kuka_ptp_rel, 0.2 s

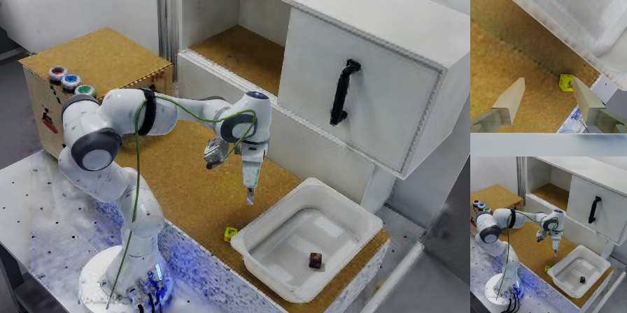R joints -18 -33 -7 -147 -19 107 83, 289 -202 120, -17 -19 -97, -79 -57 25, 66. Camera -625 -895 1266, 58 49 -65, 68 -73 6

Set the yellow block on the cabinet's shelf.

PTP_REL {A1 0.09, A2 0.00, A3 0.06, A4 -0.31, A5 0.15, A6 0.08, A7 0.16}
GRIP(66.2)
